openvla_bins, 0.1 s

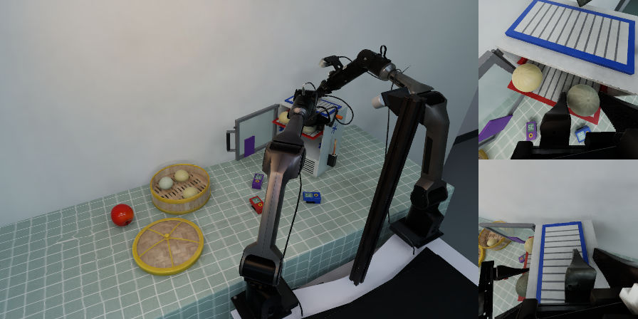R 310 -260 1300, -57 34 75, 68 -33 66, 31. L 255 -121 1227, 25 28 93, 92 22 -32, 62. Camera 841, 0 -82 -58

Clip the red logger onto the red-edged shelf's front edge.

128 128 128 128 128 128 82 128 128 128 128 128 128 162
